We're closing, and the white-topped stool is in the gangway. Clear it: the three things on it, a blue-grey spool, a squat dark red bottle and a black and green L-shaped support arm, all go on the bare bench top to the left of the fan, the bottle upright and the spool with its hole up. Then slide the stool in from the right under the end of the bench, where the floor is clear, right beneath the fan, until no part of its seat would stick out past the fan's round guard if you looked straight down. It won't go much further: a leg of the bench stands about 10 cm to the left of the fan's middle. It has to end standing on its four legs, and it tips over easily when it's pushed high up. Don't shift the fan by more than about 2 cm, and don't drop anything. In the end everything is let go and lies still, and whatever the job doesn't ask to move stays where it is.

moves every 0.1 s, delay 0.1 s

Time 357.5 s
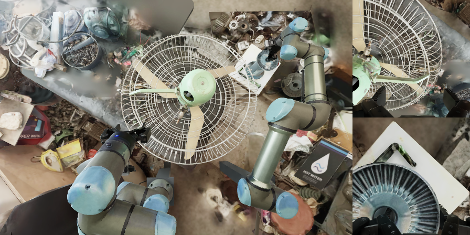C584 R658770387500600500490500599066 L460648259499589546400501496087

hold
hold
hold
R500486500
R500472500
R501445499
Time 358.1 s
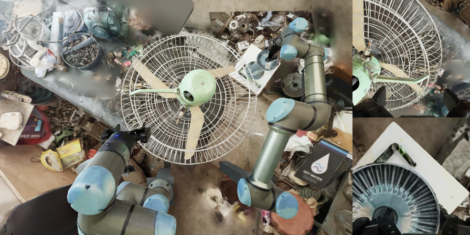C584 R658768387500600500490500599066 L460648259499589546400501496087

R501428498500499500490
R503423487500494500490
R504428477500490500490
R507436460501484500490 L505500500503504501500
R508440451501481500490 L510499501505509503500
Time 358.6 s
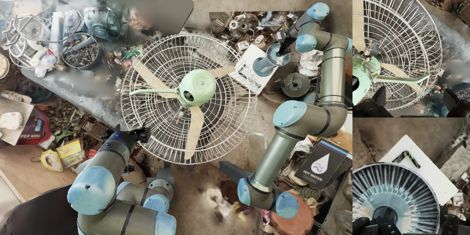C584 R659739381500600499481501598066 L461648259499589546400501497087

R509444443501478500490 L518499502510516505500
R509444444500477500490 L523498503512521506500
R509444443500477500490 L526498502514524507500
R509444443500477500490 L526497502514524507500
R509444442501478499490 L526498502515524507500
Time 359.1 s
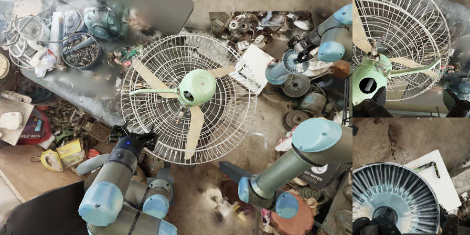C584 R662714356499600499449500586066 L469648259507580559403491524087

R509445443501478499490 L527498503515524507500
R508445442500478500490 L527498502514524507500
R508446442500477500490 L527498502514523507500
R504448443500477500490 L527498501514523507500
R501451445501477500490 L528498502514524507500
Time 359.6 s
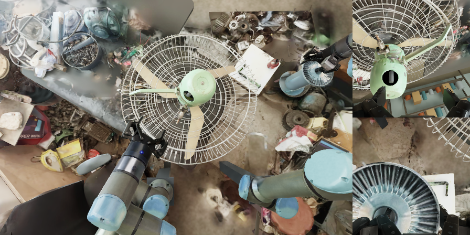C584 R666690330500600500422500562066 L481647261524567571420472554087

R495454447500477500490 L527498501514524507500
R490457448500476500490 L526499502514524507500
R482462451500476500490 L526499501514523507500
R479465452500476500490 L526499502514524507500
R471470455501476500490 L527499501514524507500
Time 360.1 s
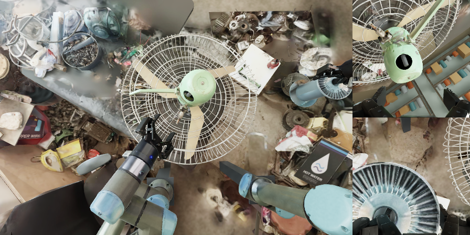C584 R661671307500600499404500529066 L494646261545554571449450570087

R467472456501475500490 L526499502515524507500
R458477459500474500490 L528499501515523507500
R455480460500474500490 L528500501515522507500
R447485463500474499490 L531501499516521506500
R444487464501474500490 L532502498517521504500
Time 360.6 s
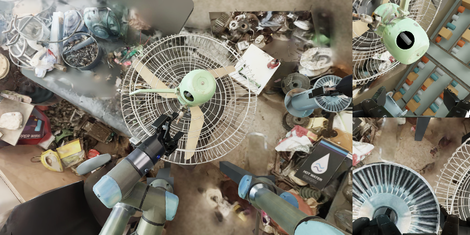C584 R642660286500600500401500485066 L508645261566543562485428567087

R436491467500474500490 L535503496519520502492
R433494467500474500490 L538504496519519501492
R428497469500473500490 L541506494521517500481
R429497469500473500490 L543507494521516499489
R428497469500473500490 L546508491523515497479
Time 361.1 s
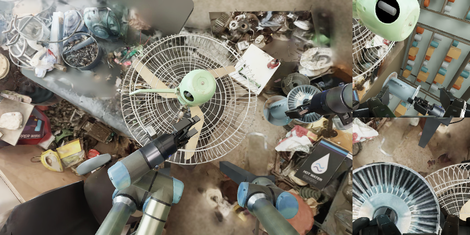C584 R614657273500600500414500449066 L523646260581528552501411546074

R428497469500474500490 L548508491523515496490
R428497469501473500490 L549509490524515495479
R428497469500473500490 L549509490524515495489
R441498474500478500490 L540509491519512496484
R454498481500483500490 L531507493515509497495
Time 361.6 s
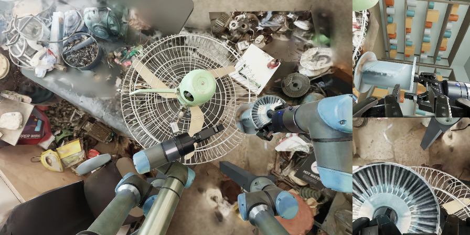C584 R579656257500600499445499416066 L547650255593503536501400507047

R478499491501492500490 L515502497507505499495
R490498497501496500490 L507501499503502499500
hold
hold
hold
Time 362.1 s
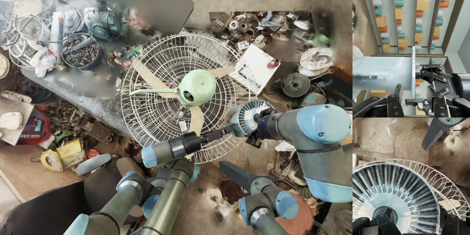C584 R573656255500600500452500413066 L551651254595500533500400500042

hold
L507500503
L514499506
L525498511
L531498514
L531499513
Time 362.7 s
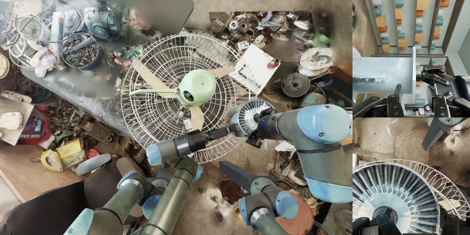C584 R573656255500600500452500413066 L558651258595500533500400500042

L526499511
L519500507
L515500506
L508500503500500501460
L503499501501500501460
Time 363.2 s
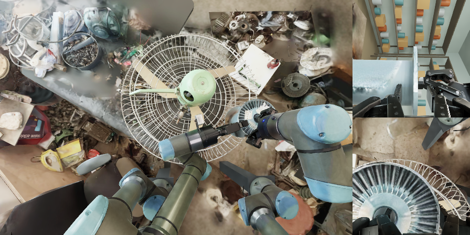C584 R573656255500600500452500413066 L567651261595500533500400501040

L499499500501500500460
L499499500500500500476
L499499500500500500491
L500499500500500500492
L500499500500500500492
